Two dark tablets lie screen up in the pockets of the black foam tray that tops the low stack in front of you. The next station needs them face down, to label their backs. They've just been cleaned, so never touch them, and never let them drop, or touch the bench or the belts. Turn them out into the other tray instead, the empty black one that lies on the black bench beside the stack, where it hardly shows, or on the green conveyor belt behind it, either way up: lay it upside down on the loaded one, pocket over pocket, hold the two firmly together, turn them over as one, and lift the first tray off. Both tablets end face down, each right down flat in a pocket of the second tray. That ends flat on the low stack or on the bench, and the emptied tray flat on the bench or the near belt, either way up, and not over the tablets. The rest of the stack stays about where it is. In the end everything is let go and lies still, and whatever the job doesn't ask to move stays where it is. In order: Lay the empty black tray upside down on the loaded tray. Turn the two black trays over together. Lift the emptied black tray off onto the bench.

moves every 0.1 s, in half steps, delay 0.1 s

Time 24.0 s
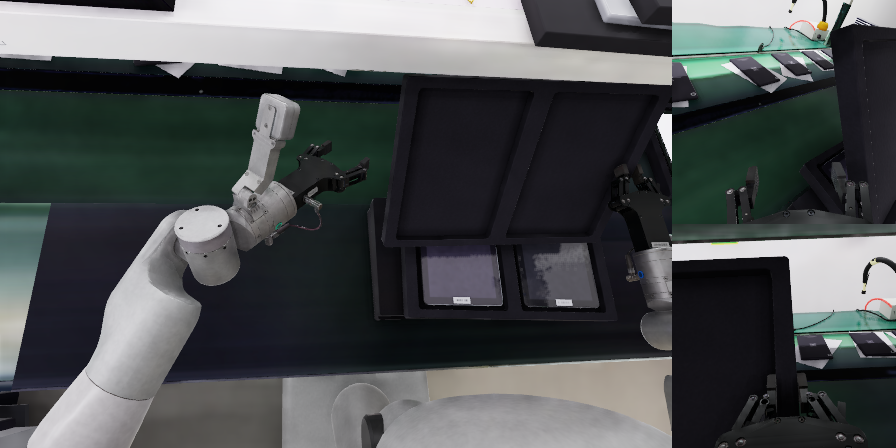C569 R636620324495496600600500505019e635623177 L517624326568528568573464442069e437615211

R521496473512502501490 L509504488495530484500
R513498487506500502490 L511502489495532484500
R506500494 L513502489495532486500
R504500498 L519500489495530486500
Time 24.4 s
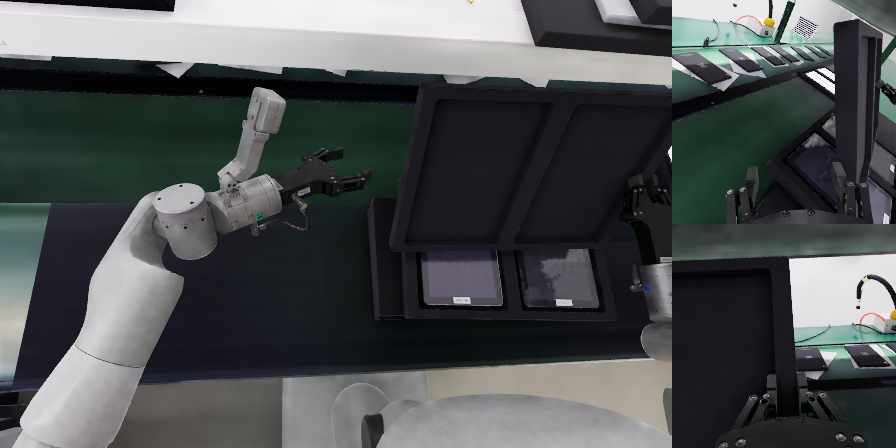C569 R639619319495488599600500505019e633622174 L521624322586520548551454427069e437614217

L525496489495530484500
L535494488495532484500
L537494490497530486500
L524494497499518490500
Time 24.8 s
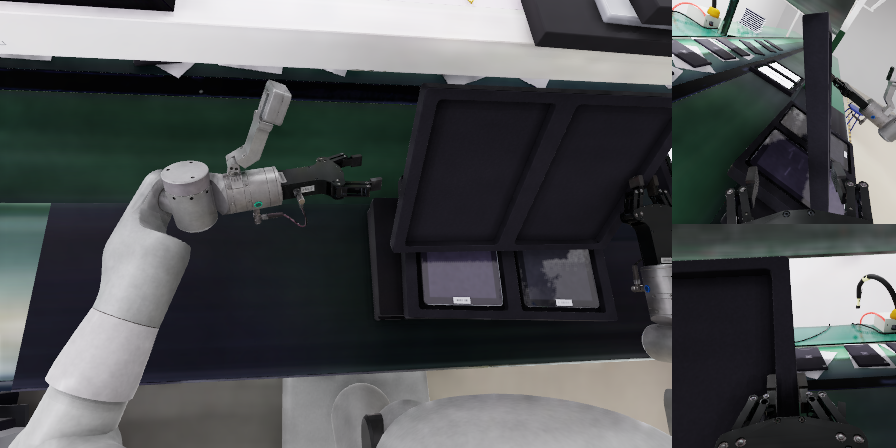C569 R640619319495488599600500505019e633622173 L527623318596511525527447420069e440616226

L518496499496512492500
L520496495496514492500
L520496497498514494500
L514496499498510496500
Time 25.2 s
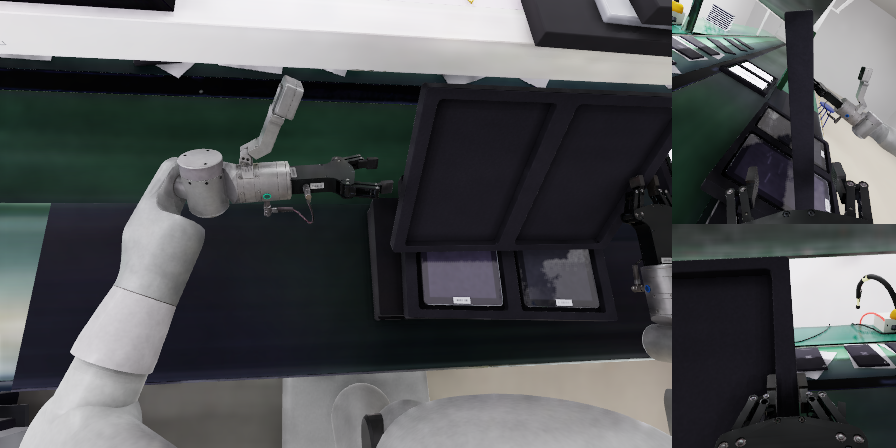C569 R640619319495488599600501505019e633622173 L531622317599504514514444418069e443617232

L512498499498508496500
L508500498
L508500498498506498500
L510498499498508496500
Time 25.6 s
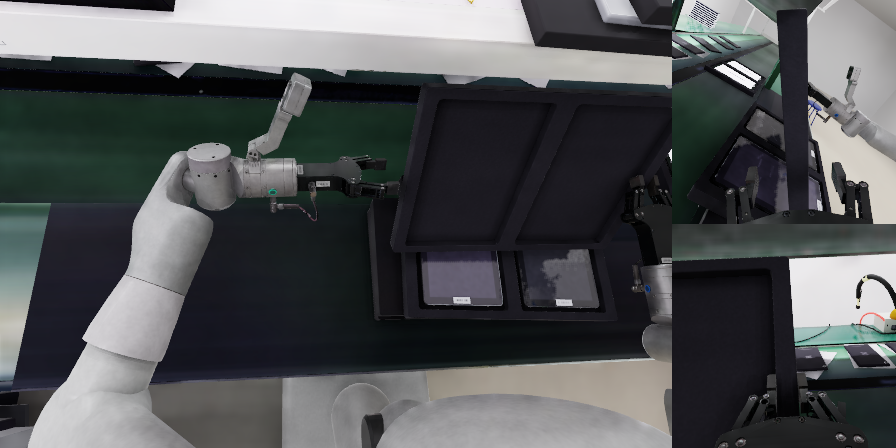C569 R640619319495488599600500505019e633622173 L534621316600502508508443418069e445618235

L512498499498506496500
L506500500
hold
hold
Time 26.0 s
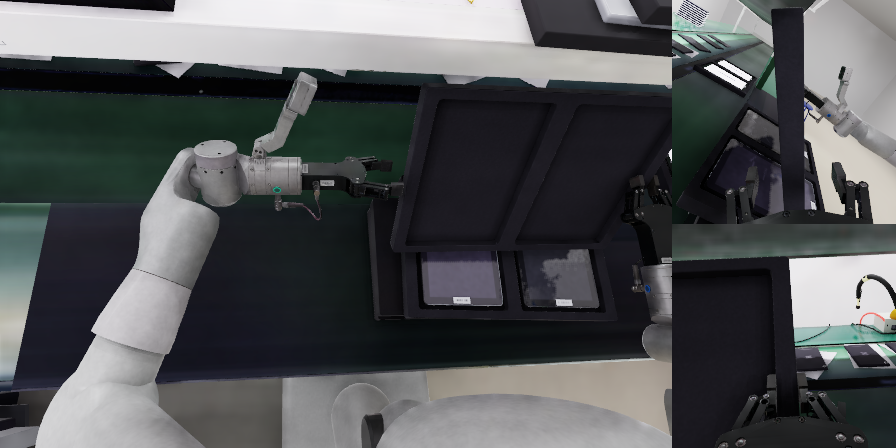C569 R640619319495488599600500505019e633622173 L535621315600500505504443418069e447618237

hold
L510502501500500500488
L520504499502500500488
L524504499502500502482
L526502499502500502488
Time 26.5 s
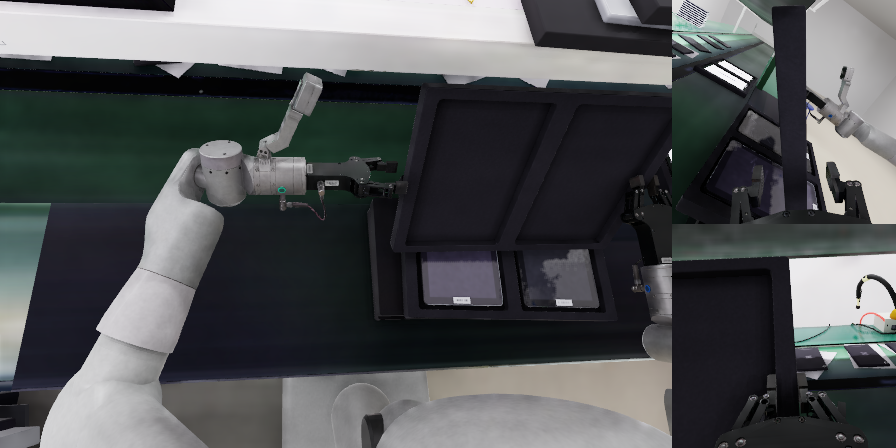C569 R640619319495488599600500505019e633622173 L537621316600500505504443418060e447619238

L526500497500500500488
L526500499500500500493
L518500499500500500495
L514500499
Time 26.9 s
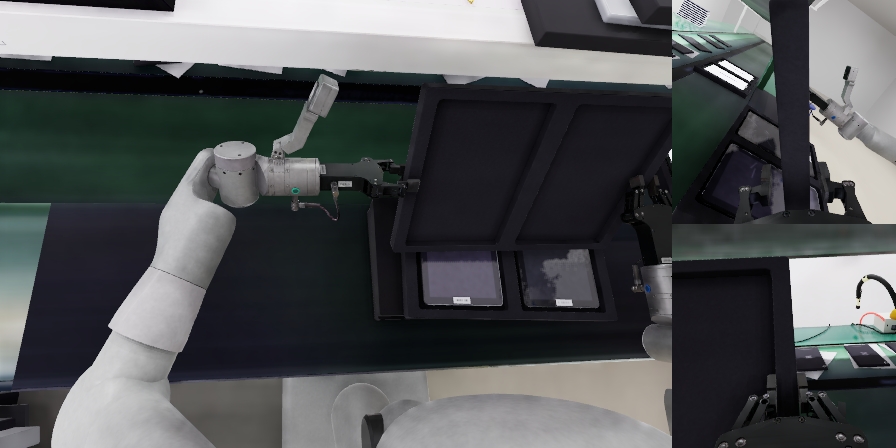C569 R640619319495488599600500505019e633622173 L543621316600501506505444418043e449620238

L506500498500500500460
L504502498500500500460e494494502
L500502500500500500471e494492502
L500500500500500500477
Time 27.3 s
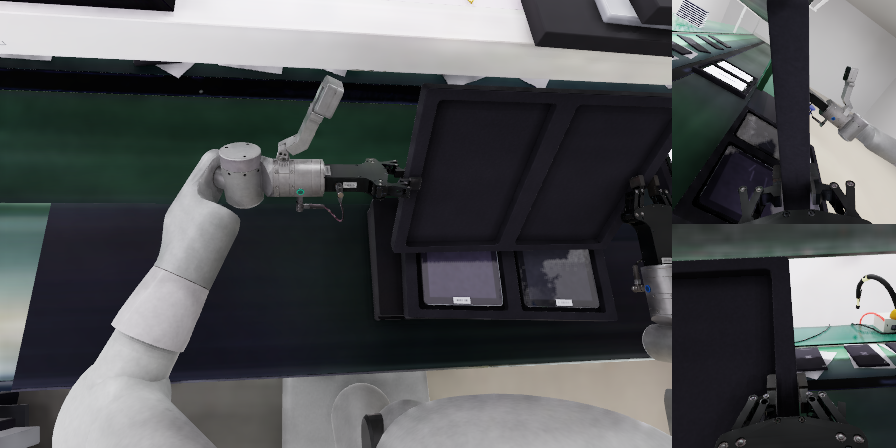C569 R640619319495488599600500505019e633622173 L544621316600500505505444418024e449620239

L500500500500500500477
L500500500500500500477
R500498500500500500524
R500498500500500500524
R501492488500500500521
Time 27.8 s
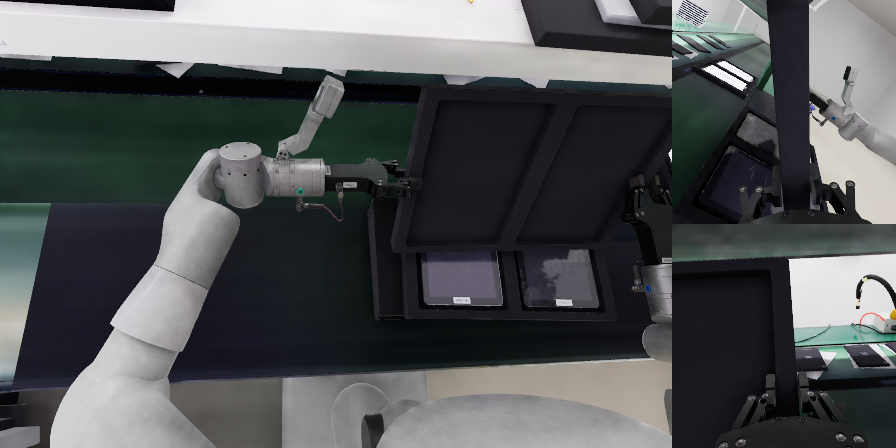C569 R640619319495488599600501505029e633622173 L544621316600500505505444418024e449620239

R503486478500502500506
R526484471
R548482468
R563490479498500498508 L500498496504500500490
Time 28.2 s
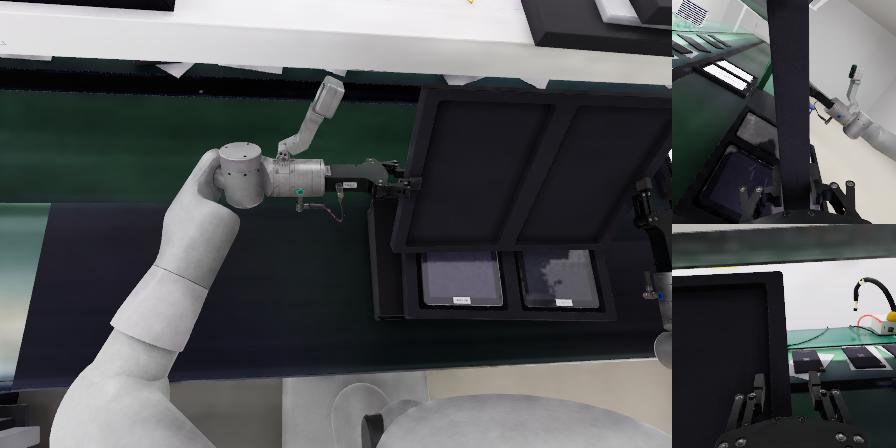C569 R643615315496487599600501504042e633619170 L544621316600500505505444418024e449620239

R571500490498500500508 L500498494508500500490
R568506496498500500505 L500500492508500500490
R564520499496496506508 L501498484516500499490
R564530501495494512507 L501496478524502499490
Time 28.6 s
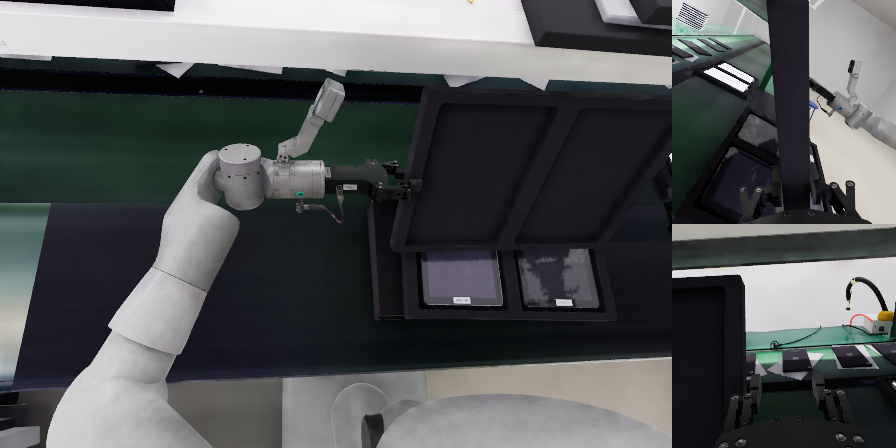C569 R656615313495488599600503506050e636617170 L544621314600500506505449414024e448620238

R558532501495496510505 L501498480522502501490e487492489
R546542502493492516506 L503496482524500501490e487492489
R540556502491488524505 L505496478528500501490
R534550504493492518500 L505498478522502499490
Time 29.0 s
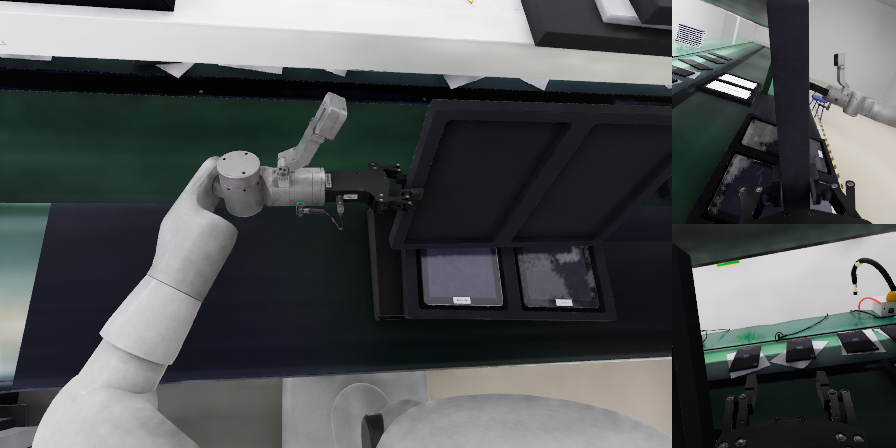C569 R666623313490491599598515512058e641617174 L544620311600500505505465406024e446619236

R528552503493490522506 L503498480526500499490
R524562501490486532505 L505496478536500500490
R522562501488486533508 L505496478538502502490
R514556501488486531506 L507496480538502502490
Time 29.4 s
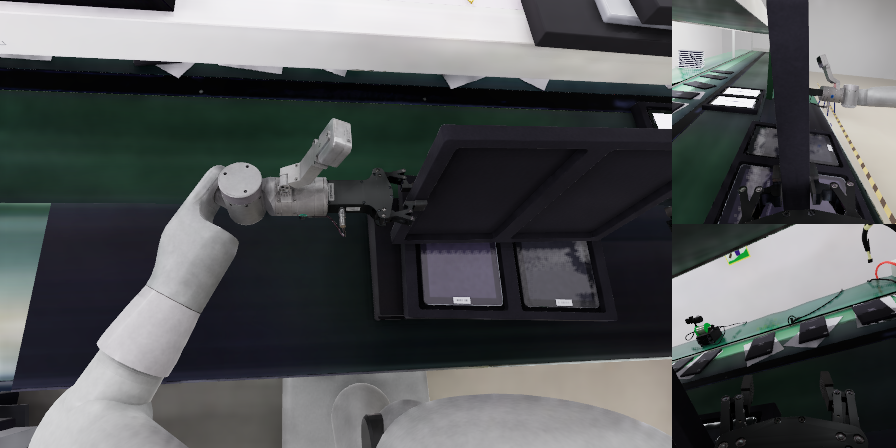C569 R671634313482495598592534519065e645618179 L545620306600499505505488401024e445619233

R504546498488486531505 L507496482538500500490
R500542496488486533500 L509500484536500500490
R496536492488486533500 L509504486538502500490
R497534490490486534500 L509504488538502500490
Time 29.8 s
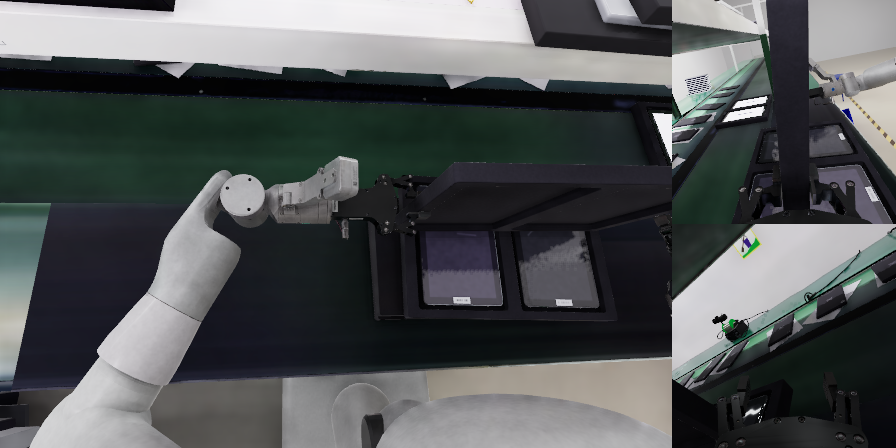C569 R672643312473497596578558524070e649619184 L547620303600499503504516401024e445620231

R495532488490488534500 L509510490536500500490
R495530486488488533500 L508512492536500500490
R491528486486486533500 L510516495538500500490e506506500
R493528488486488533500 L510518497538500500490
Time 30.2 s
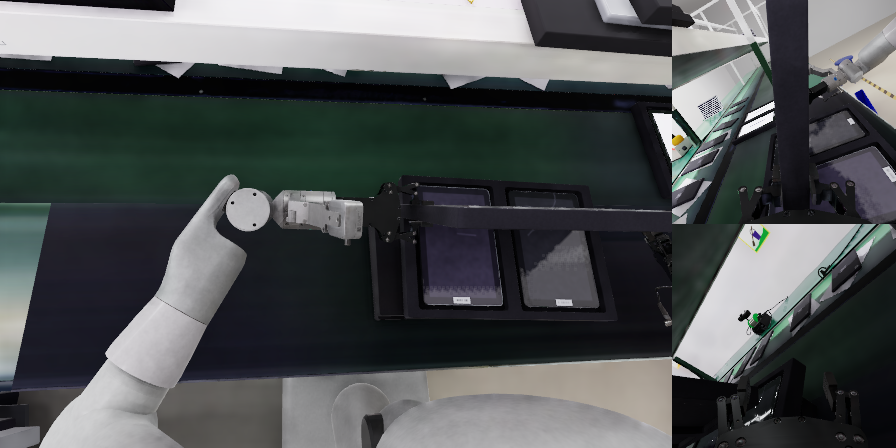C569 R670650309464496593558577526070e651619188 L549622301600498502503543410024e447621230

R491524489486488533500 L510522495536502502490
R486524491486486533500 L510522499536502500490
R484522493484486531500 L508526498538500500490
R482522493482486531500 L508526500538500500490
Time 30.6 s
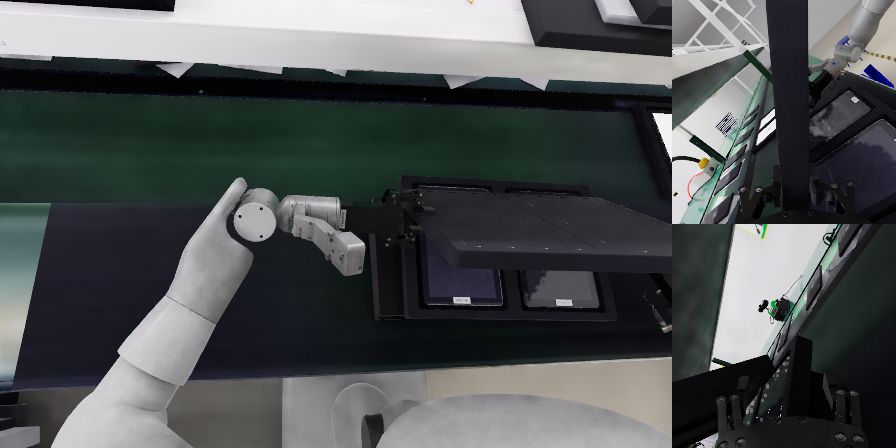C569 R667655306456496590535591521070e653618191 L551627300600500500500567426024e449624231

R478518493482486531500 L508530500536500500490
R478518495482486529500 L508530502536500500490
R476516495483486527500 L508532500536500500490
R478514495485486525500 L508532502536500500490
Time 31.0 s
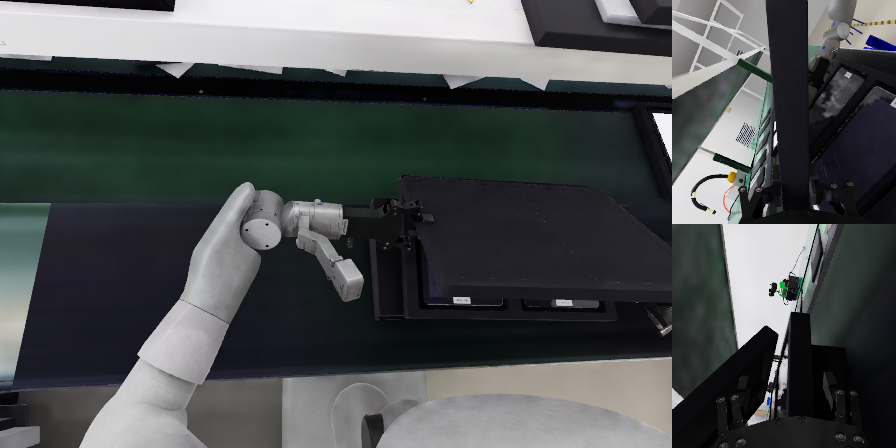C569 R663659305447497585512599511070e655618195 L552634299600501499498586448024e454628230

R484508497489490517500 L508534502536500498490
R492506500493496510500 L506534504536500498490
R496502500 L506534504534498498490
Re512488503 L502534498532502502490
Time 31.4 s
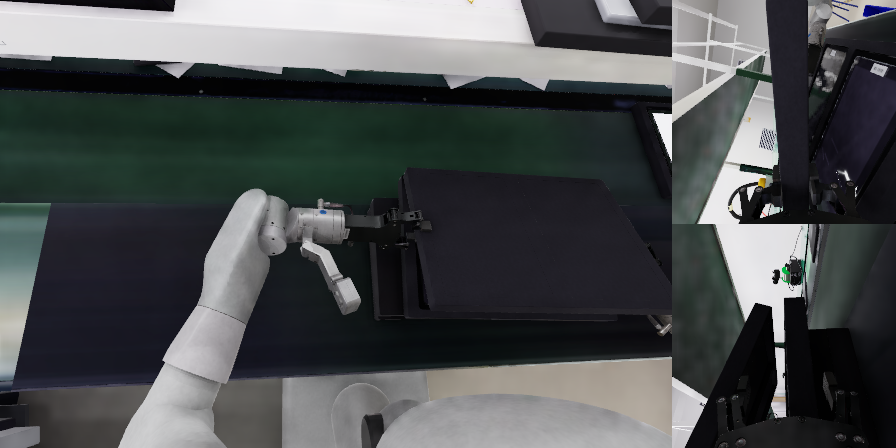C569 R660660304443496582500600505070e657618198 L554642300600502500498596473024e460632229

Re514486503 L500526496524502501490
R498506496 L500520498518502501490e494494508
R498504498 L502516500516500501490e498496506
L500514502514500501490
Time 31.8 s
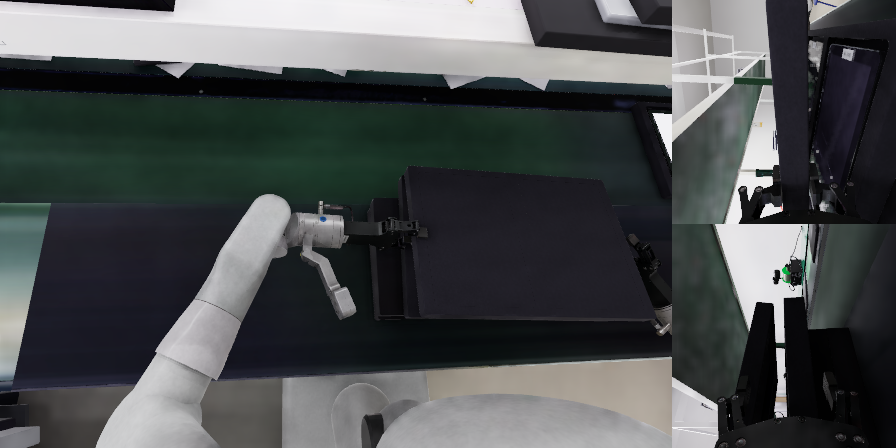C569 R660660304443496582500600505070e658616198 L554647299600503499497599490024e457629231

L500512502514500499490
L502510502510500499490e487488511
L502510500510500499490e477478517
Re510488503 L498516500512500503490
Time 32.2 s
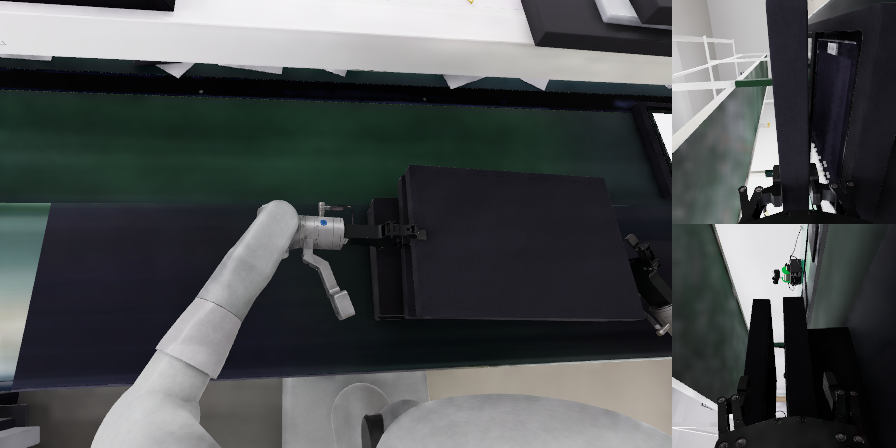C569 R659660304443496582500600505070e658616198 L554650299600503500497600500024e456629232

Re512488503 L500508500508500500490
Le489488509
Le489488509
hold
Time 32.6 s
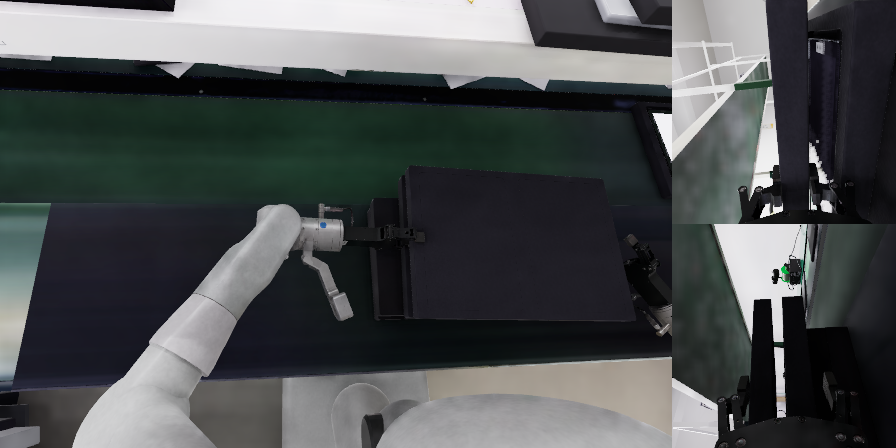C569 R659660304443496582500600504070e659615198 L554651299600503500497600504024e454626234

hold
hold
hold
hold
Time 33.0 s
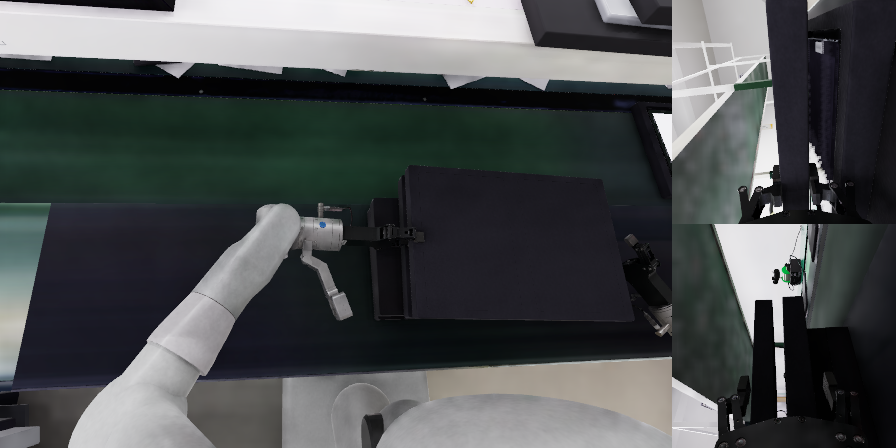C569 R659660304443496582499600505070e659615198 L554651299600504499496600504024e454626234

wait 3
L500506498
L498512498
L498516498
L498514498500502502490e487482517
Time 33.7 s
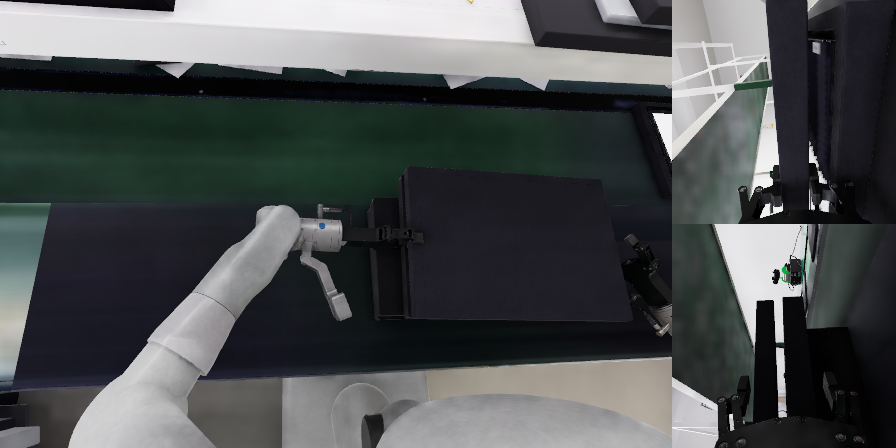C569 R659660304443496582500600505070e659615198 L554653299600503500497600504024e453625235

R494500500500496500500 L500508498e483478521
R488500501500494500500 L496508500
R474500503500490500500 L498504500
R464500502500486500500
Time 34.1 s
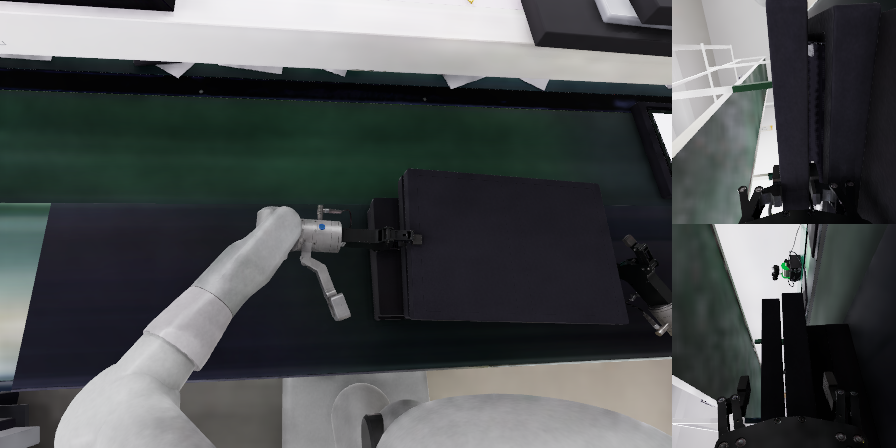C569 R658661304441496580499600504070e660614199 L554654299600504499496600504024e452623237

R462498504500484498500 Le489486509
R464496504500486498500 Le487484511
R474496505500490500500
R482498503500494500500
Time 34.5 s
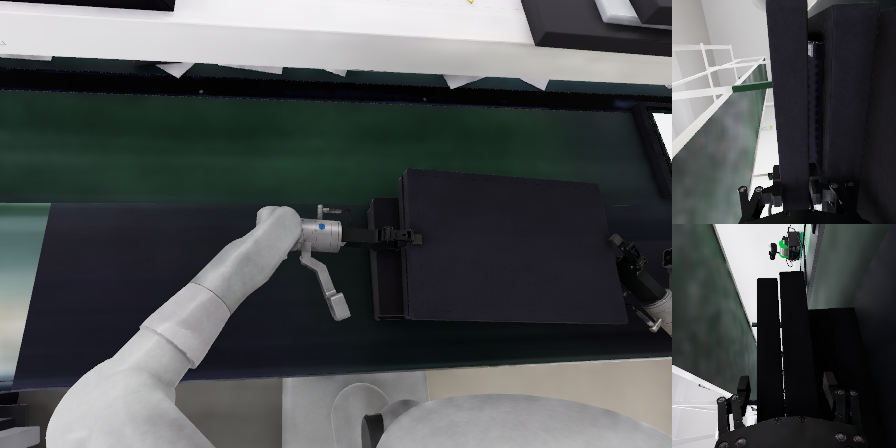C569 R651661304433497575500600504070e661614201 L554654299600504499496600505024e451622239

R492498502500496500460
R496500500500498500460e508492506
R500498502500500500460
R500496502502500500460
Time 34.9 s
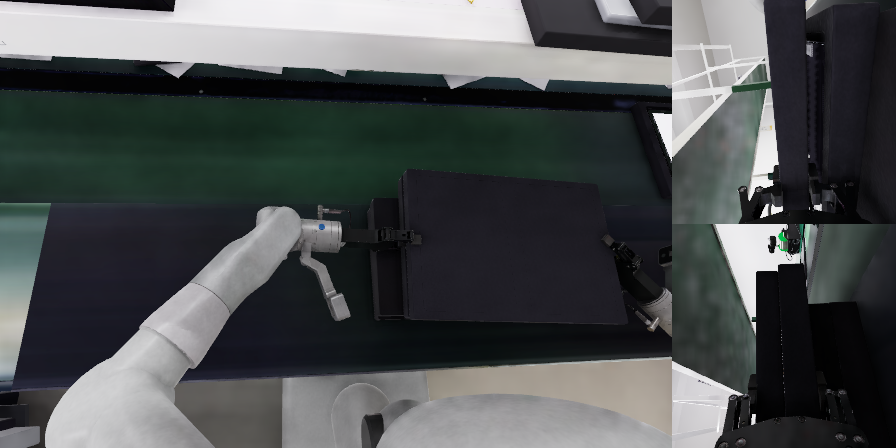C569 R649661304432497573500600504052e661614202 L554654299600504499496600504023e451621239

R500496502502500500460
R500496502502500500460
L498500500500500500514
L496500502500500500509
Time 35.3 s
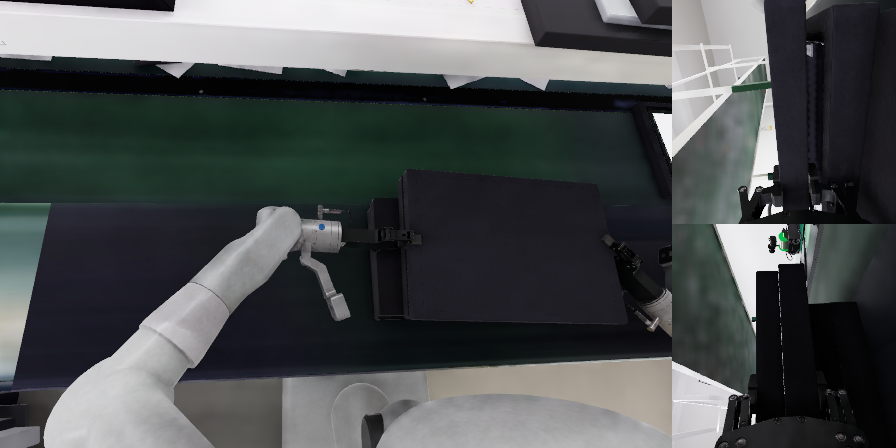C569 R649661304432497573500600504052e662613202 L553654299600504499496600504024e450621239

L486500501500500500507e486482507
L476502501e482478507
L458502502500494500500
L448502501500490498500
